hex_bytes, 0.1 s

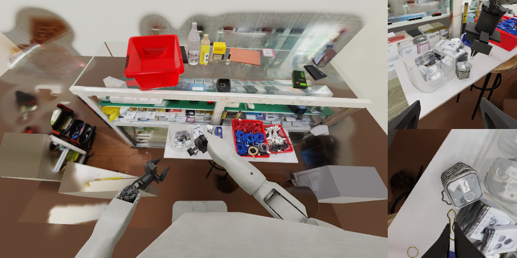R 47 836 337, -11 98 15, -56 -18 81, 5. L -165 730 195, 57 34 75, 79 0 -61, 70. Base. Head 0 60. Camera 930, 0 87 50, 100 0 0

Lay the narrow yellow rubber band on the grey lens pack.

80E8387F17B77E7813FDE800800800800800800377800800800800800
